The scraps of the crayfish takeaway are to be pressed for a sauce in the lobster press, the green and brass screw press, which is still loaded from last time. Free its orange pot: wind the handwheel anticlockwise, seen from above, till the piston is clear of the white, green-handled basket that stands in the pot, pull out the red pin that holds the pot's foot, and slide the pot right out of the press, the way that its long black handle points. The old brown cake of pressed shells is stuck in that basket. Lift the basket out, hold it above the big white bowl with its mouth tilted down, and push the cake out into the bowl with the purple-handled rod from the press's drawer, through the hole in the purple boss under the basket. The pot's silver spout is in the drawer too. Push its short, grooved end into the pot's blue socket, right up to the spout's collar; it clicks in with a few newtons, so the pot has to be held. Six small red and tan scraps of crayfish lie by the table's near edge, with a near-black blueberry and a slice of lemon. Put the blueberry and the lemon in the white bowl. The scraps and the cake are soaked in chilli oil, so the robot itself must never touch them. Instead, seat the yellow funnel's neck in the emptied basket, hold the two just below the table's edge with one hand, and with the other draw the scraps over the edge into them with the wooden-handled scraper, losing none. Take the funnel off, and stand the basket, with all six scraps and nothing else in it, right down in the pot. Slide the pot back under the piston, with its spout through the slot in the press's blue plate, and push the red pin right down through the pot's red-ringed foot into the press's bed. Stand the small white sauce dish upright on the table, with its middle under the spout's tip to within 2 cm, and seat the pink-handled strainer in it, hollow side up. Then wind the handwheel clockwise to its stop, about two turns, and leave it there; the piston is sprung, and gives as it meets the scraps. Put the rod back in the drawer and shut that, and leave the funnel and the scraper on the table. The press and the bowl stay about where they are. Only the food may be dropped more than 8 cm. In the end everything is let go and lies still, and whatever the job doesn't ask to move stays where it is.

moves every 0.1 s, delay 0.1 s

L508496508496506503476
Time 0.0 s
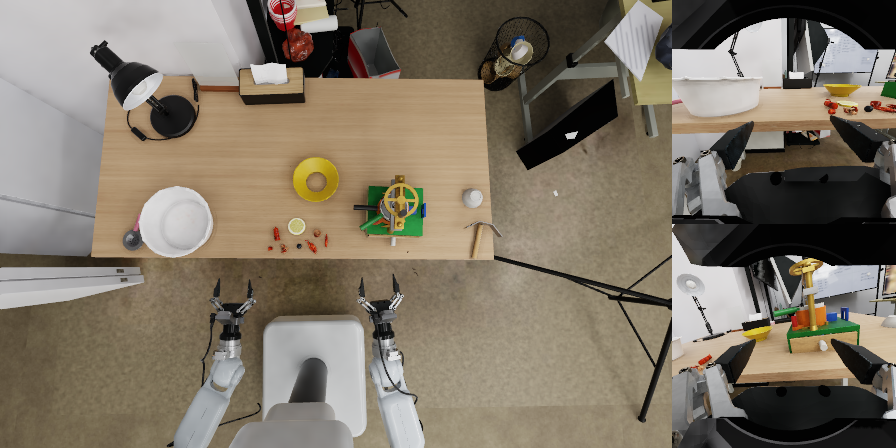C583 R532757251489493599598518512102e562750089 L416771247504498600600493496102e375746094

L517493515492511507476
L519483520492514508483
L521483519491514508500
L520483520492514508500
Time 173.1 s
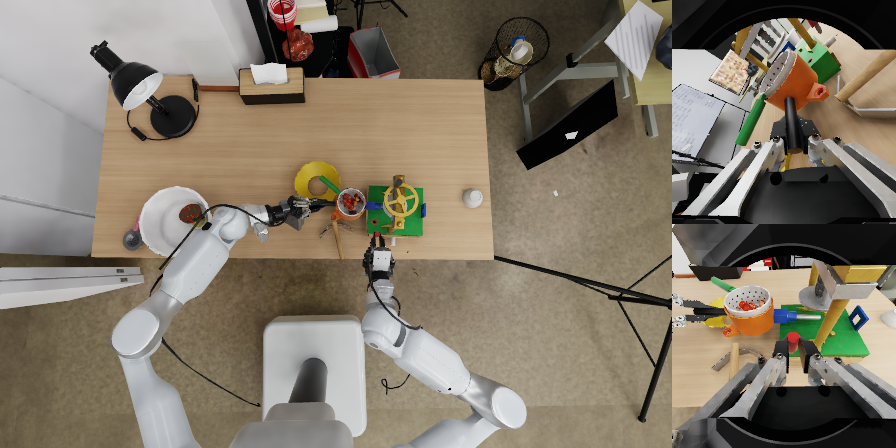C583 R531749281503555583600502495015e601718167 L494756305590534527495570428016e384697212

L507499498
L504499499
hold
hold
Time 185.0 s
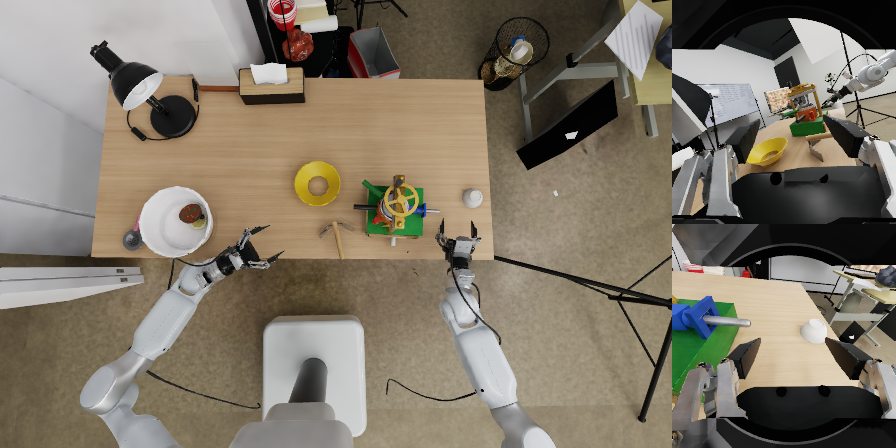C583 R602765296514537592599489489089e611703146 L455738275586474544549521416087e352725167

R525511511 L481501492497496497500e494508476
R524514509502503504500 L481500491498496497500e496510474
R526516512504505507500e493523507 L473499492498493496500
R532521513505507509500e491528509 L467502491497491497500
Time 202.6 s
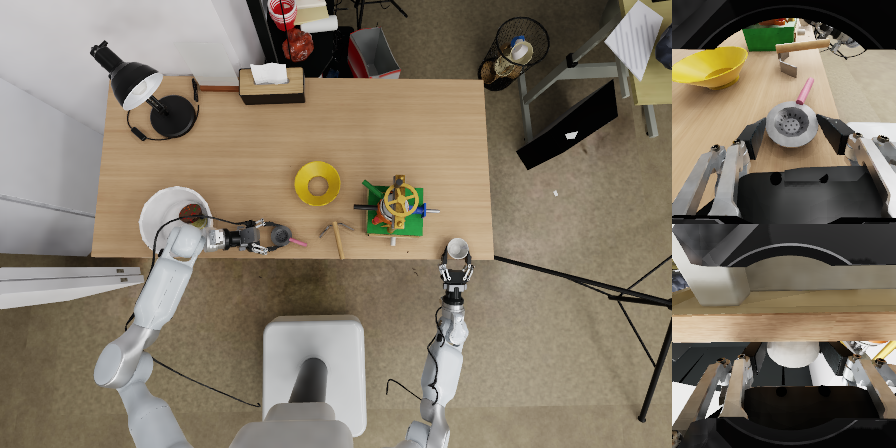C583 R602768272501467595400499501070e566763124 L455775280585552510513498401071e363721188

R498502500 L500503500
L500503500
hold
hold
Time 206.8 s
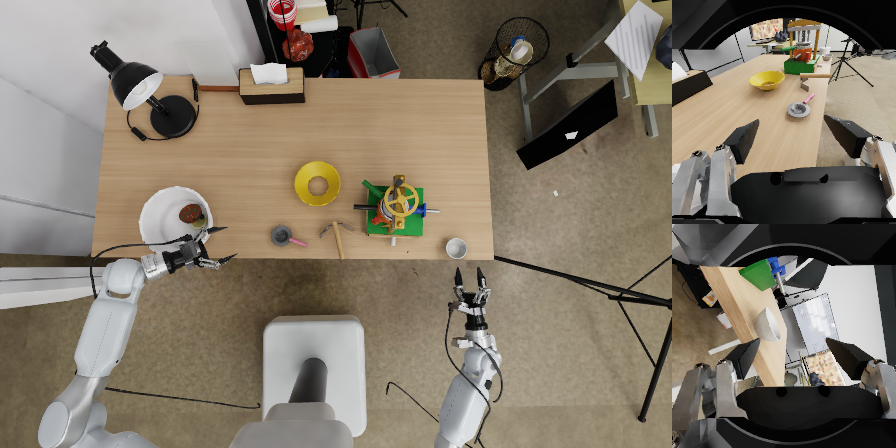C583 R607765257490500600551414505091e572752102 L422751275586537536540498408089e342710160

R493508499490497568500e515485494
R493505500486497551500e519481495
R493503501483495532500
R495498502484493513500
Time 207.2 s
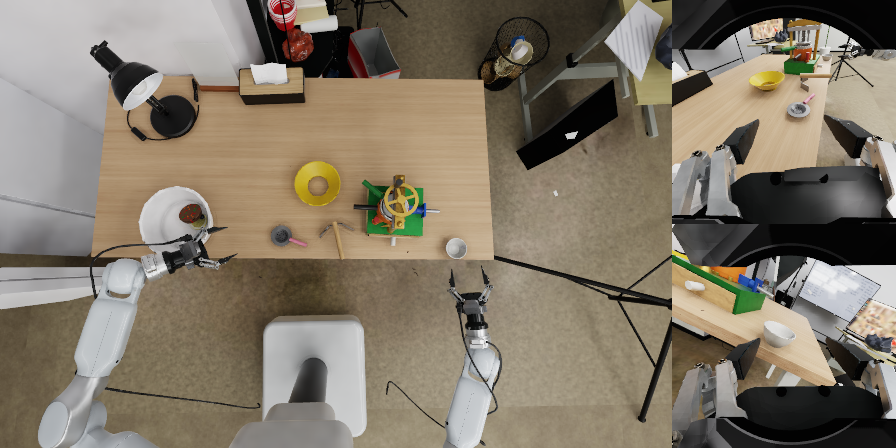C583 R605768257485510598592465517091e579745101 L422751275586537536540498408089e342710160

R499498502484494507500
R500499502484495507500
R500497502484495507500
R500498502484495507500
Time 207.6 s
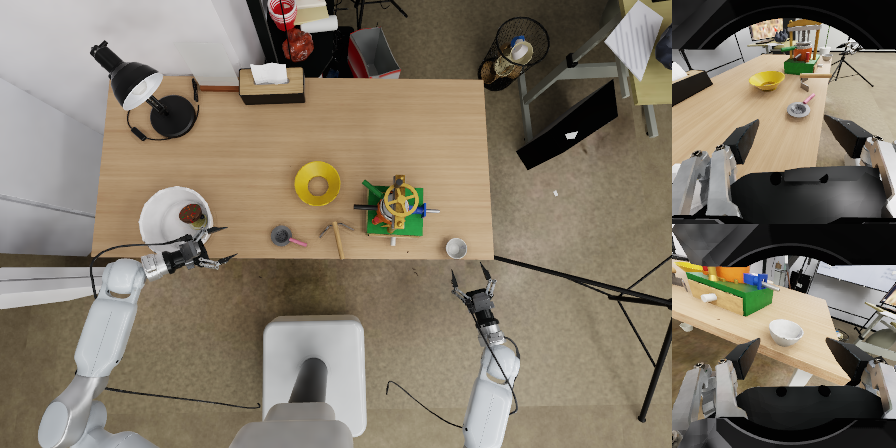C583 R605768257476530592594482530091e590736104 L422751275586537536540498408089e342710160

R502498502485495507500
R502500502485495507500
R503499503484495507500
R502499502491497504500
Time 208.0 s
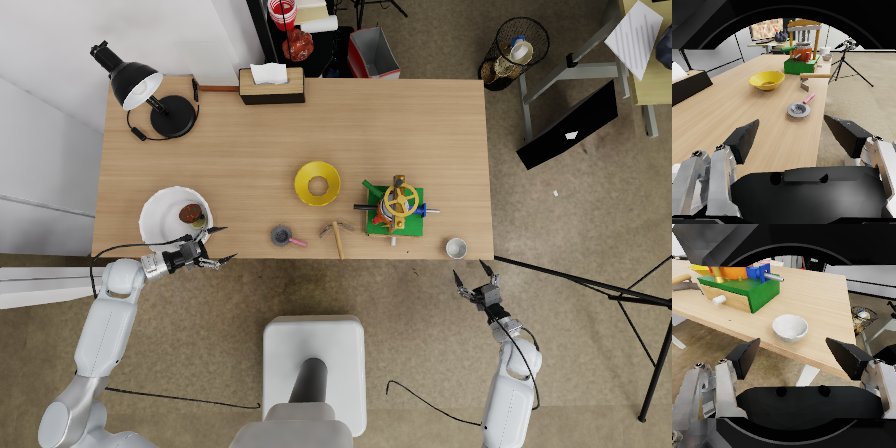C583 R605767258465547581592500539091e598728109 L422751275586537536540498408089e342710160

hold
R499503499
R498502499
R498502499
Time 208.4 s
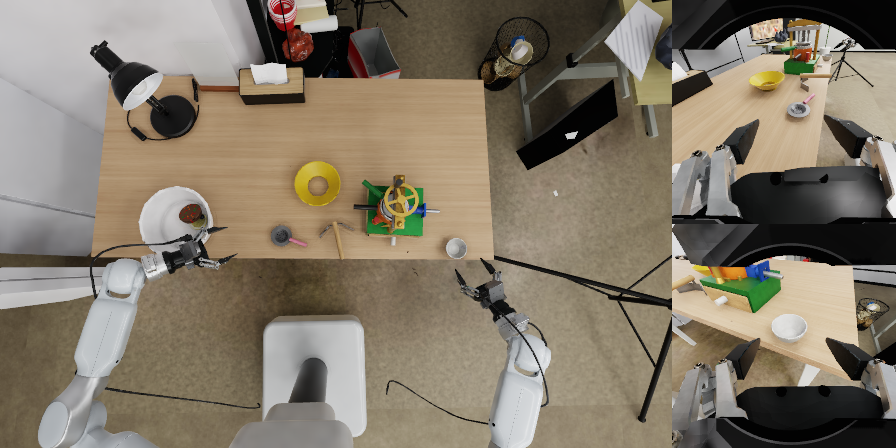C583 R606767258465548581592501539091e600725113 L422751275586537536540498408089e342710160

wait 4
R493507512
R487514523
R490510518
R492508517
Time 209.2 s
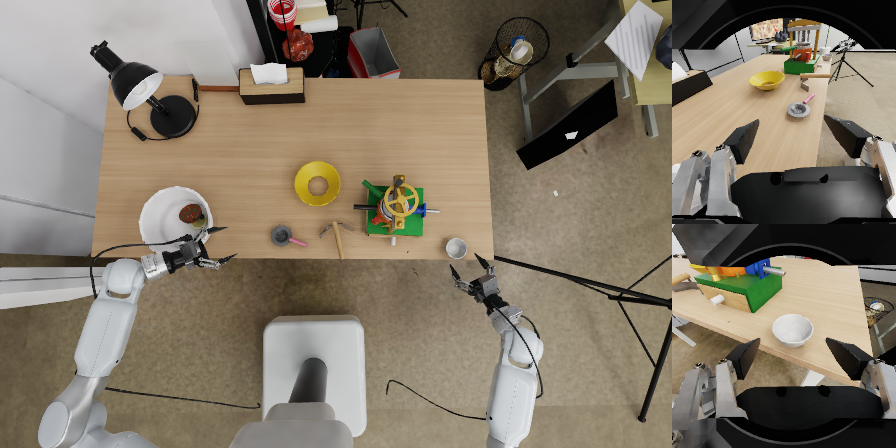C583 R602771263464548580592502540091e601726117 L422751275586537536540498408089e342710160

R494508519
R493506516
R496505513
R497505513
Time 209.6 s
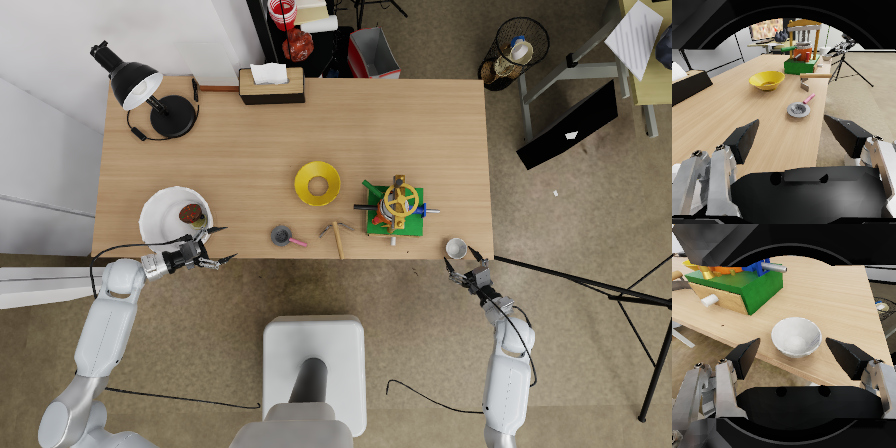C583 R599774270464548580592502540091e601727122 L422751275586537536540498408089e342710160

R498504510
R500501505500500500466
R501499502500500500466
R501499501500500500475
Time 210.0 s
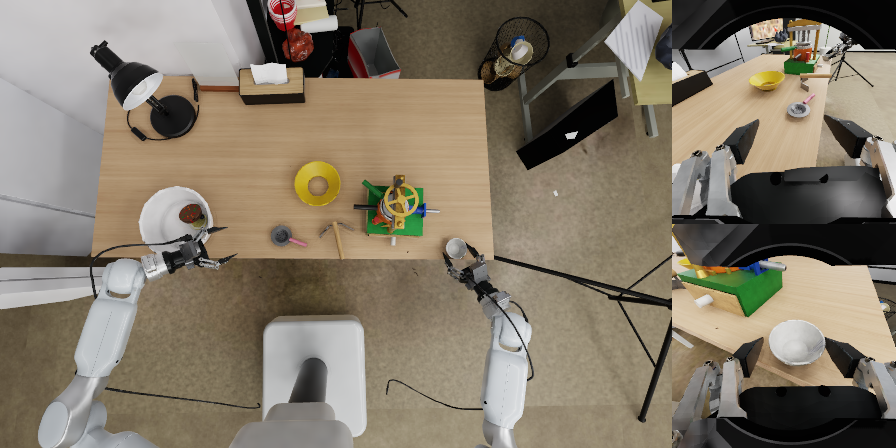C583 R599775271464548580592502540070e601728124 L422751275586537536540498408089e342710160

R501499501500500499488
R501499501500500499488
R501499501500501500488
R500489501
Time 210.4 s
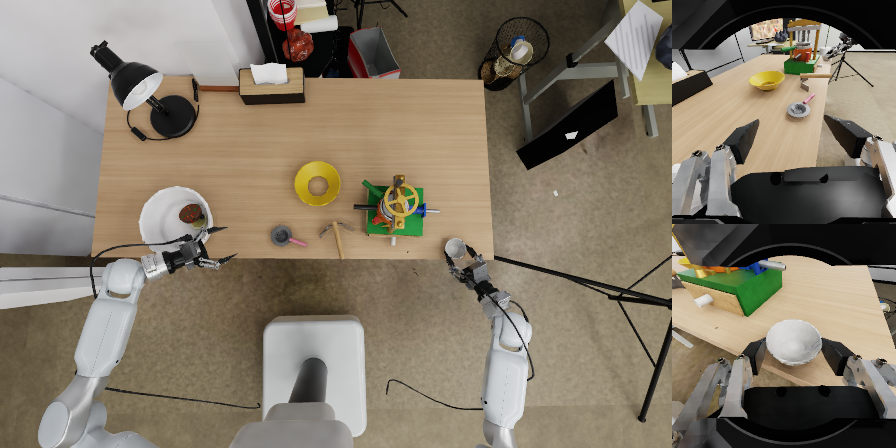C583 R599775271464548580592502540070e602727124 L422751275586537536540498408089e342710160

R500479500
R500482500
R501493501
hold
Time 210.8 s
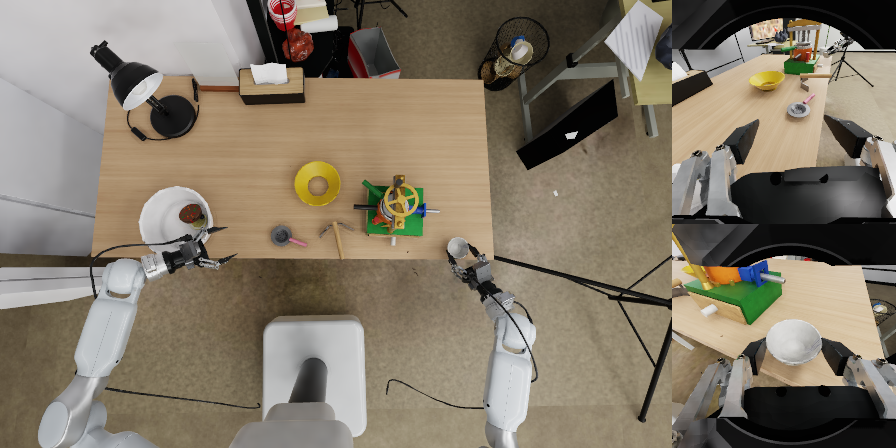C583 R599770272465548580592502539070e602726123 L422751275586537536540498408089e342710160

hold
hold
hold
R493486518500492499490
R486474536500484499490
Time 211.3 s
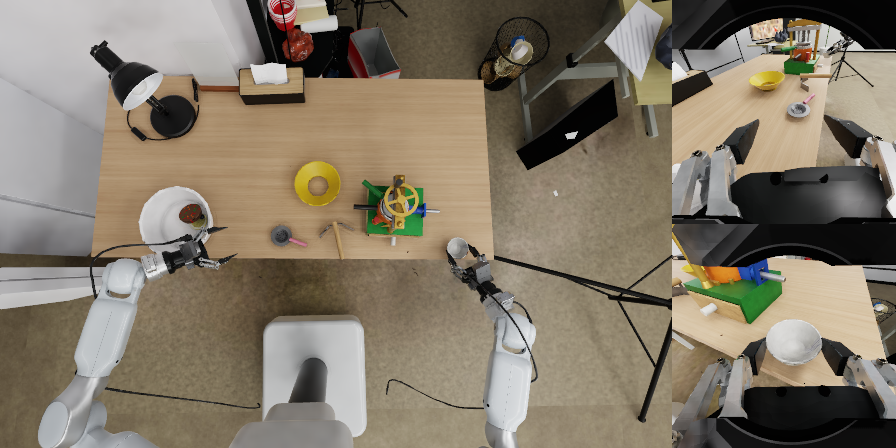C583 R596770273461549578590503544070e603726129 L422751275586537536540498408089e342710160

R489481542501484499490
R493503537500487499490
R491514531499489500490
R490511529499493500490
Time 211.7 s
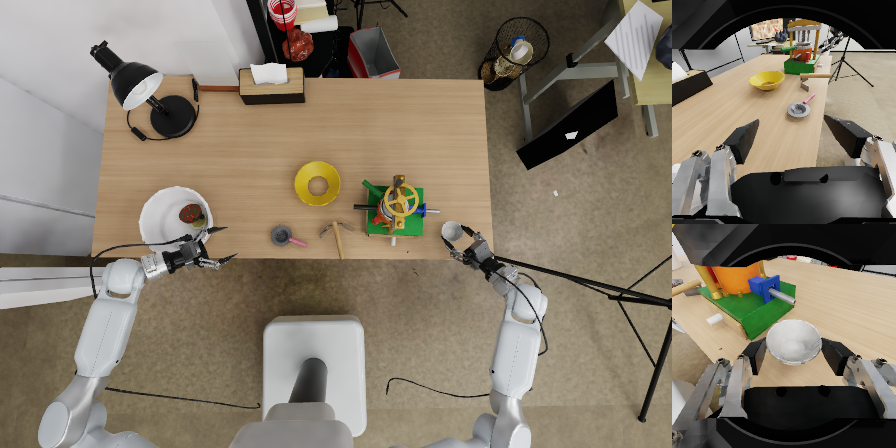C583 R591768287446550568578501562070e603725149 L422751275586537536540498408089e342710160

R490509526500496500490
R487509521500496501490
R491507514
R493504511
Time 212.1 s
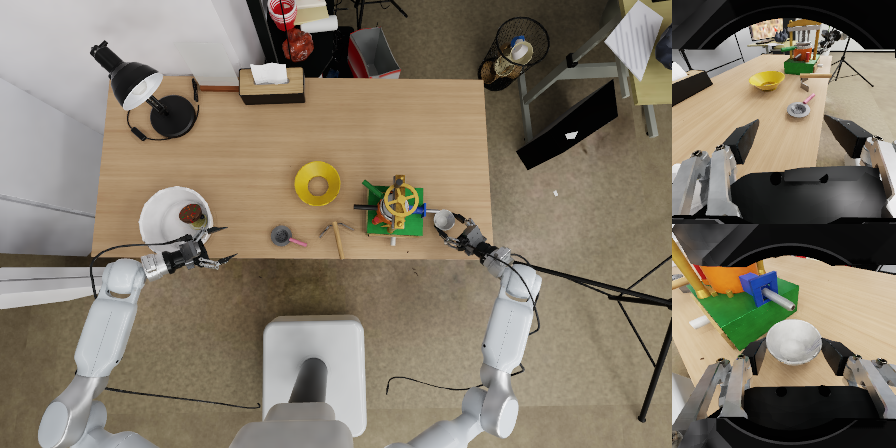C583 R587771296442549565575501566070e598728161 L422751275586537536540498408089e342710160

R492504509
R491505509
R493504507
R494503506
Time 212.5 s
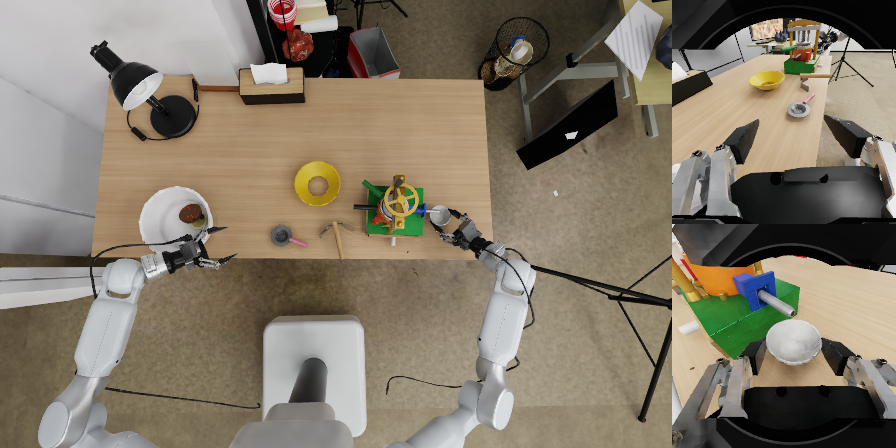C583 R585772299442549565575502566070e596729165 L422751275586537536540498408089e342710160

R495502505
R497505503
R499507501
R499508500
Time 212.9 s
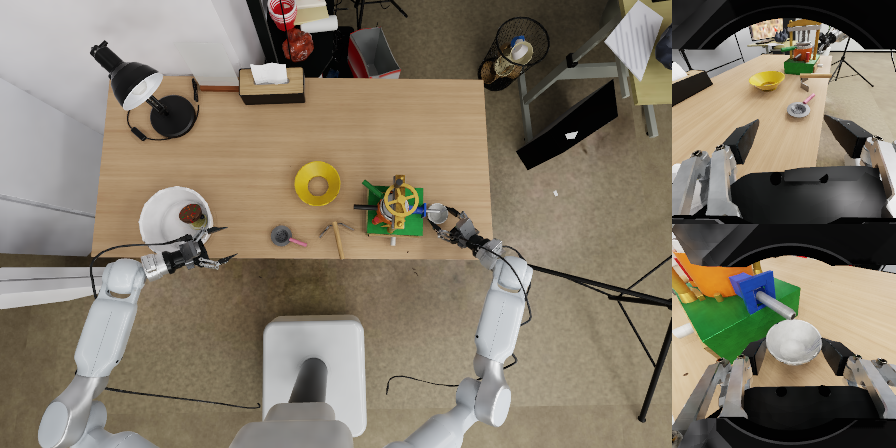C583 R584774300442549565575501566070e596730166 L422751275586537536540498408089e342710160

R499505500
R500504499
R500503499
R499502499
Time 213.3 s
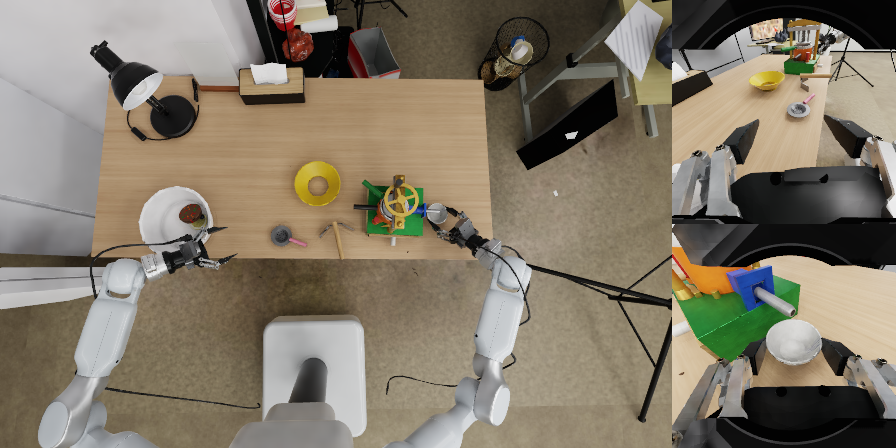C583 R584774300442549565575501566070e595730166 L422751275586537536540498408089e342710160

R499502499
R499502499
hold
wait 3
R500501500500499500516
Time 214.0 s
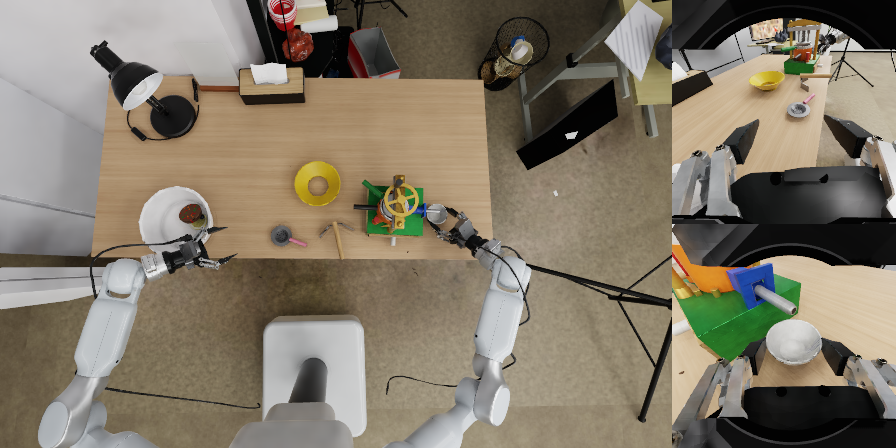C583 R583775300442550565575502566070e595730166 L422751275586537536540498408089e342710160

R500500500500499500516
R500499501500500500513
hold
hold
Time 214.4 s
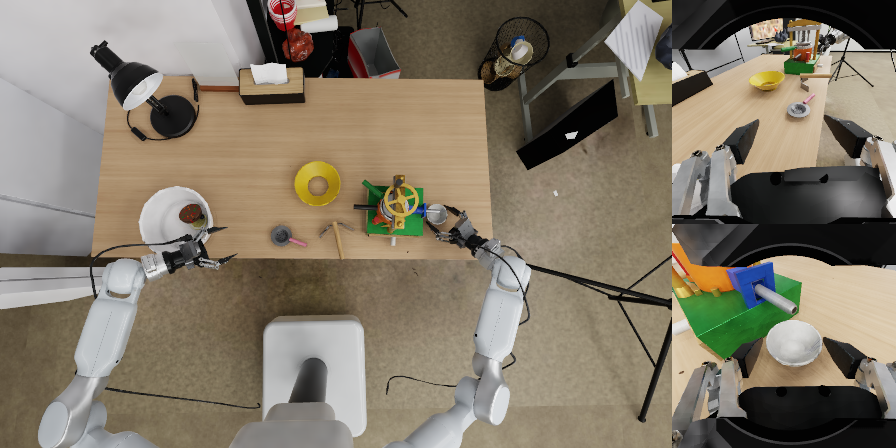C583 R583775300442550564575502567085e596730166 L422751275586537536540498408089e342710160

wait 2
R509493490
R518485480
R517487483
R507487481500499499460
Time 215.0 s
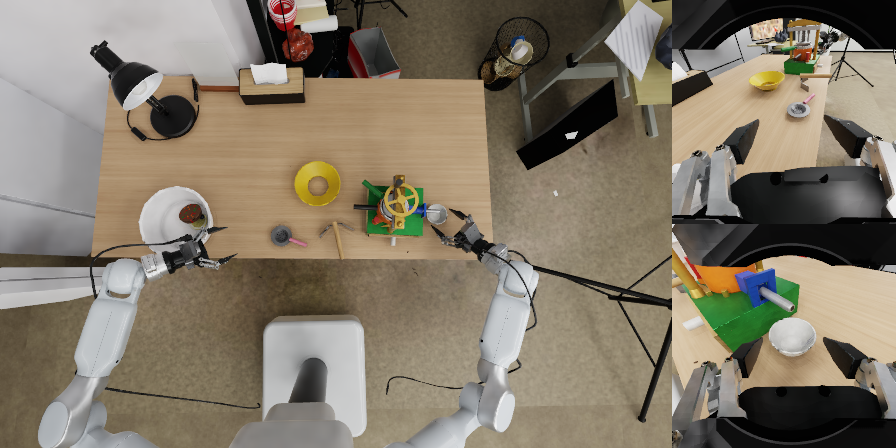C583 R589771295442550565575501566085e598728161 L422751275586537536540498408089e342710160

R499483475499498499460
R491480474499497498460
R478481477499496498474
R471484477499495498486
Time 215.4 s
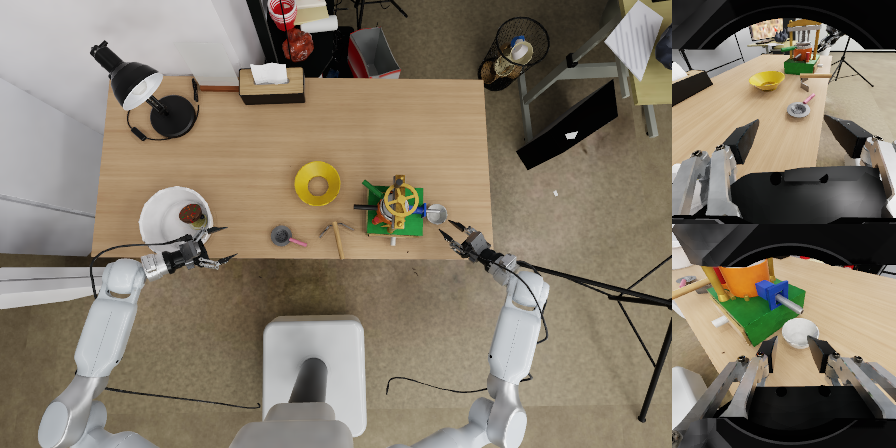C583 R585764286441551562573501569036e603724153 L422751275586537536540498408089e342710160

R482490485499497498494
R482490486499497498500
R477487483499496498500
R472482480499495497500
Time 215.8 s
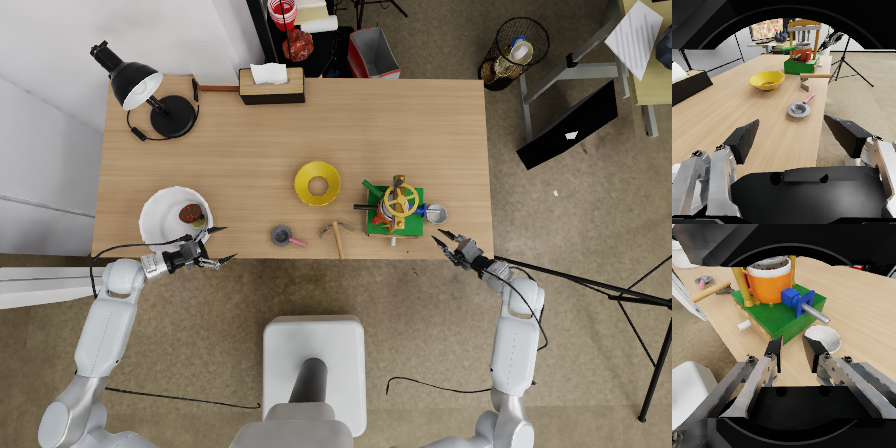C583 R577759279439554558569501572030e605721146 L422751275586537536540498408089e342710160

R481489486499497498500
R478492488499497498500
R473493486498497498500
R468489485499495498500
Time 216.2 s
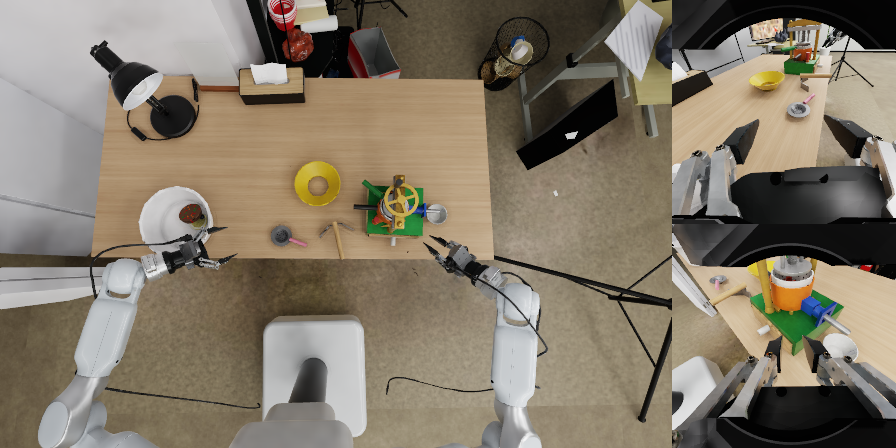C583 R568755274438557554566500575030e607717142 L422751275586537536540498408089e342710160

R466493488499495498500
R464497491499496497500
R464499493499496497500e502495504
R462501496498495498500e500498509
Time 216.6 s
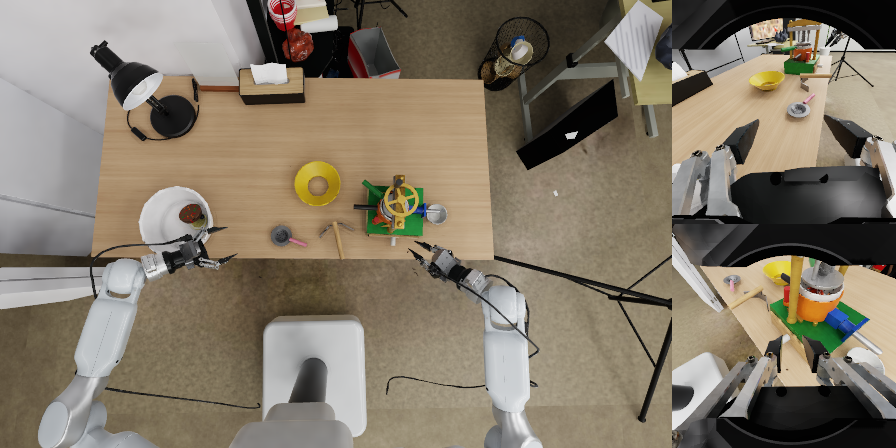C583 R555753270437560550562499578030e607716142 L422751275586537536540498408089e342710160

R462504498498495498500
R461504500499495498500
R474502500500497499500
R475501501500497499500
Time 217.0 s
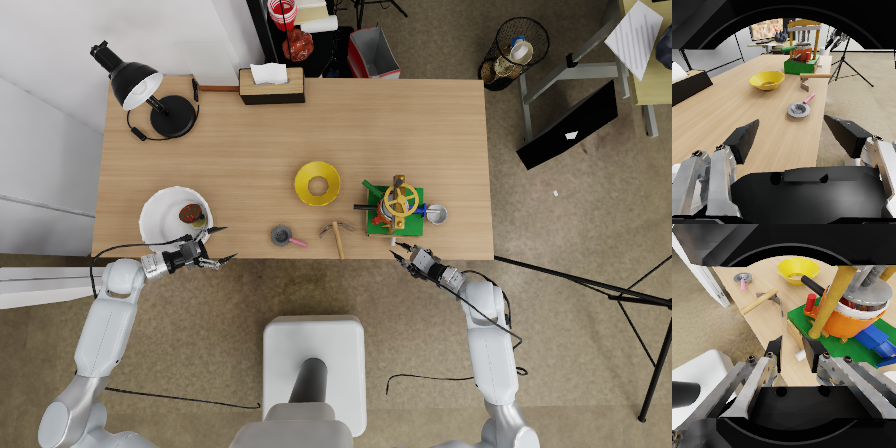C583 R542755269436562545557500582030e606718147 L422751275586537536540498408089e342710160

R469505501499497498500e497502515
R460505501499496498500e495503519
R473503500499497499500
R473503500499497499500
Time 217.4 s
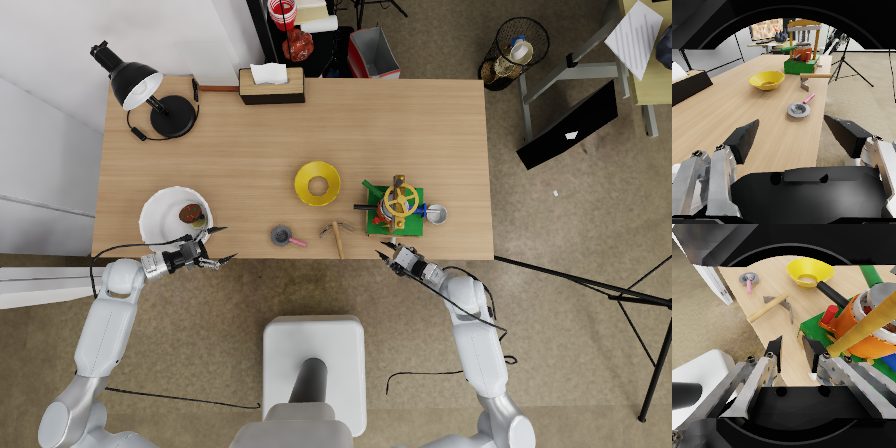C583 R530757270436565542554500584030e605720153 L422751275586537536540498408089e342710160

R469505501499497498500
R460505501499495498500e492504523
R474503501499497499500e498496516
R475503501499497498500
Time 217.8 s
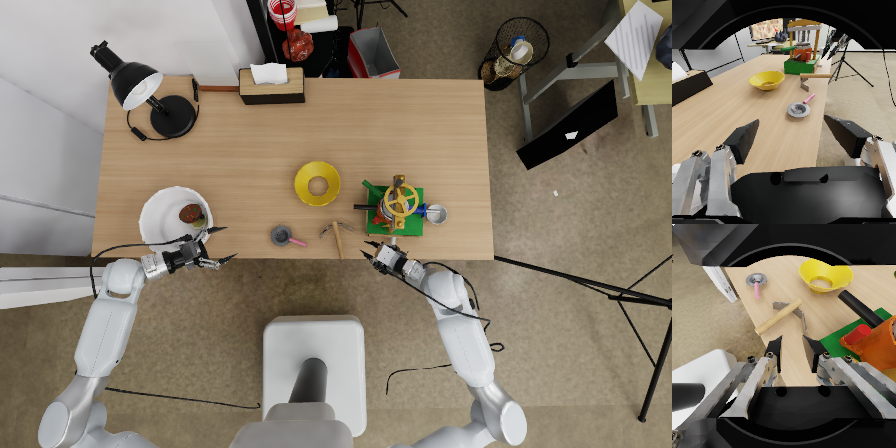C583 R519759270436567538551500586030e602723160 L422751275586537536540498408089e342710160

R469505501499496498500
R460505500499495498500
R474503500499497499500e496497516
R474502501500497499500e496493517
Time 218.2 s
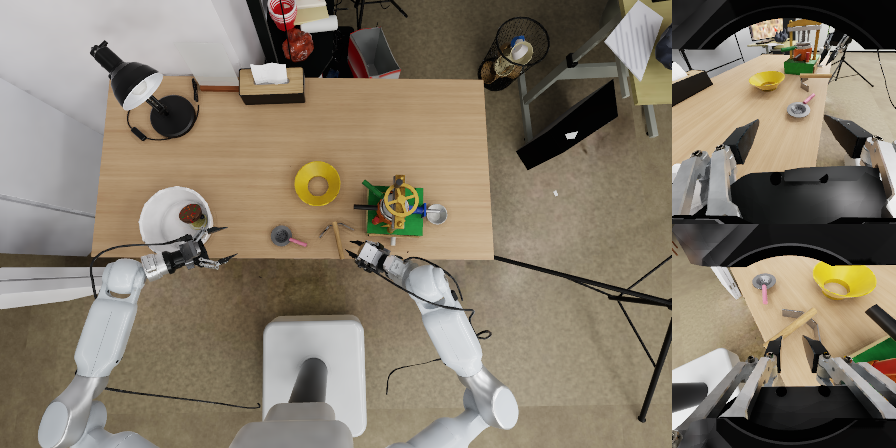C583 R507761270435569533546501589030e598724167 L422751275586537536540498408089e342710160

R472505502499497497500
R462507500498496498500
R475504501499497499500
R477505501499497498500
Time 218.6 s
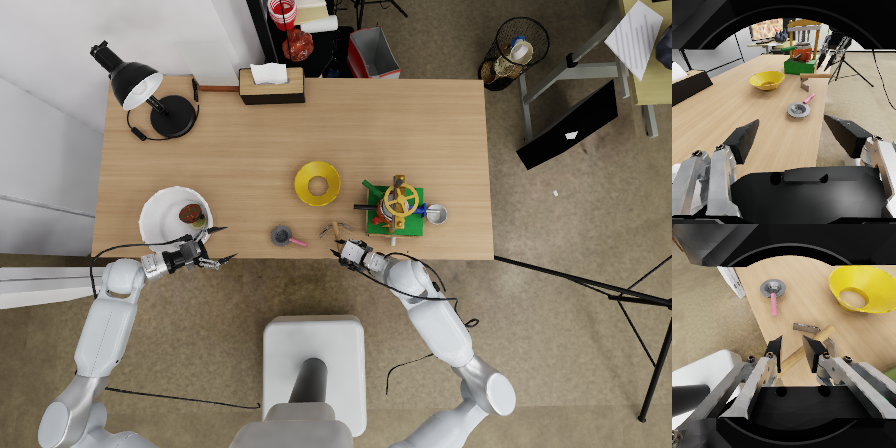C583 R495763271436571529543501591030e596720176 L422751275586537536540498408089e342710160

R471505502499497498500e493481525
R464506500499496497500
R477505501500497497500
R481504501499498498500
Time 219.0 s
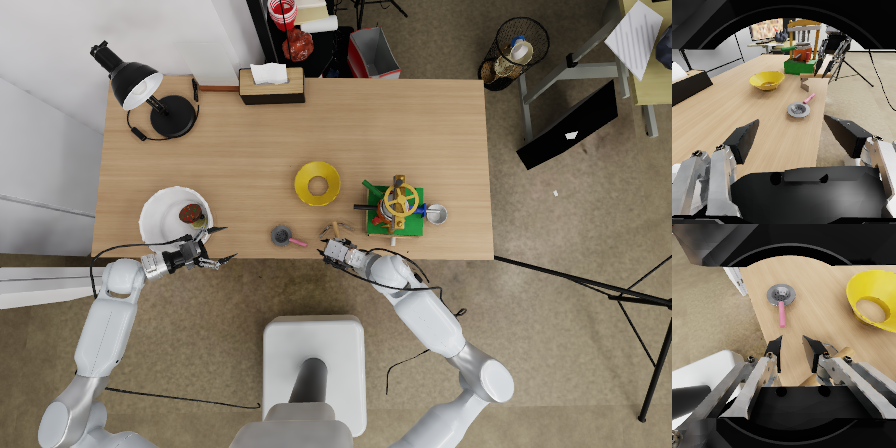C583 R484765271437573526539501592030e593716184 L422751275586537536540498408089e342710160

R483504502499499499500e493489516
R482503501500498499500
R486503501500498499500
R489502501
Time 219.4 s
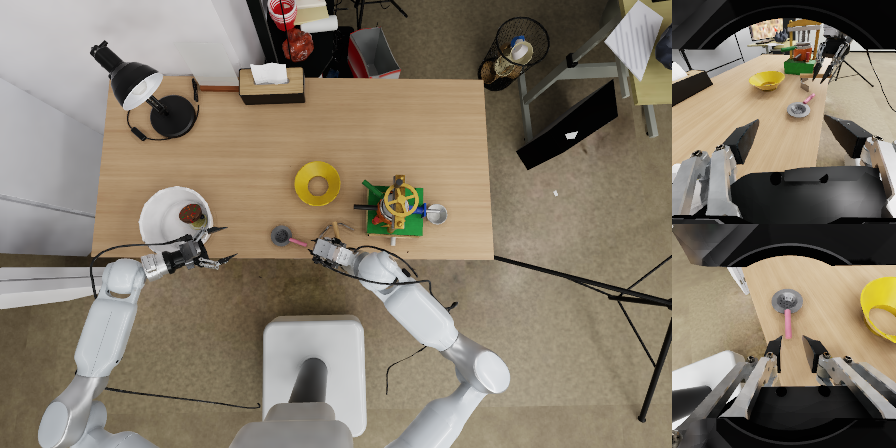C583 R478766271437574524537501593030e590712190 L422751275586537536540498408089e342710160

R491502501499499499500e497484511
R492502501e498479511
R495502502
R494502500500499499500
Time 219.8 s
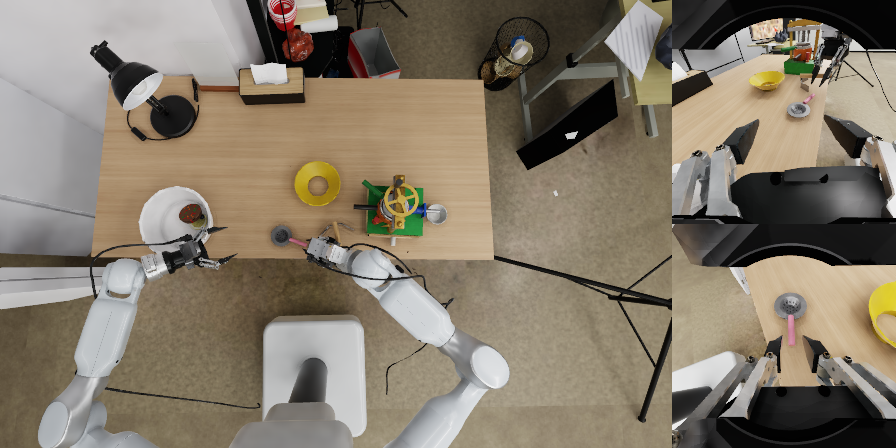C583 R475767272438575523536502593030e588709193 L422751275586537536540498408089e342710160

R492501500
R495500500e498482508
R498501500e500482506
R503501502
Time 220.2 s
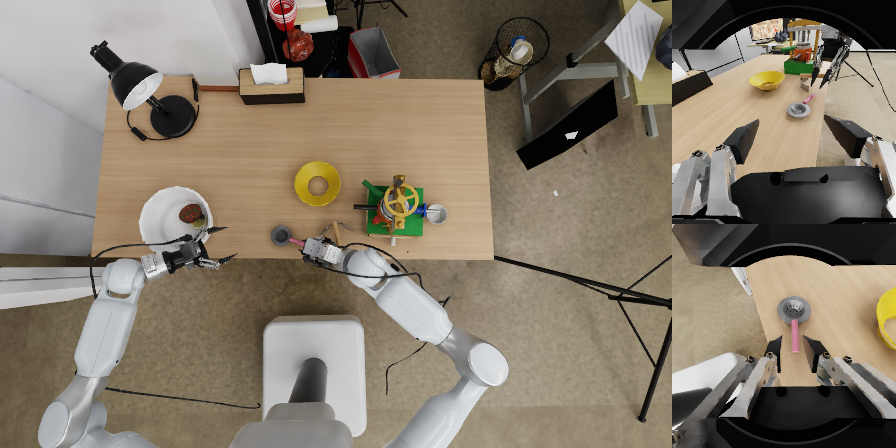C583 R472767272437575522535502594030e588706195 L422751275586537536540498408089e342710160

hold
hold
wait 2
R494510505
R487519509
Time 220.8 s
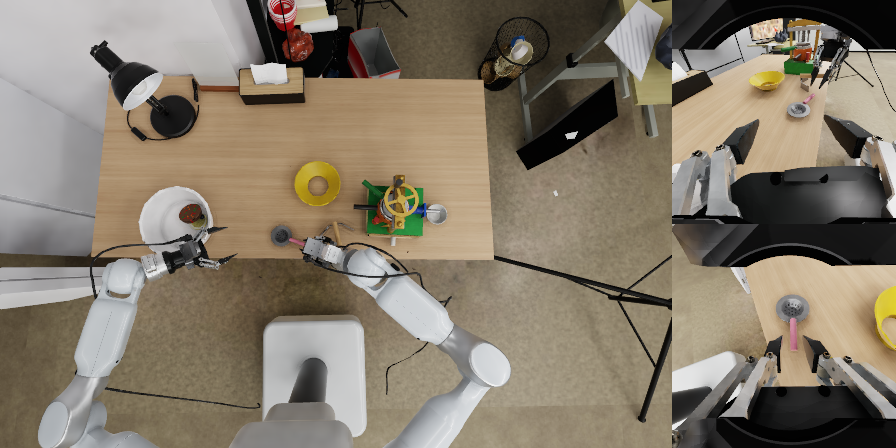C583 R472767273437575523535501594030e586705196 L422751275586537536540498408089e342710160

R484524507
R486523505e487496514
R489517504e490490512
R493512503
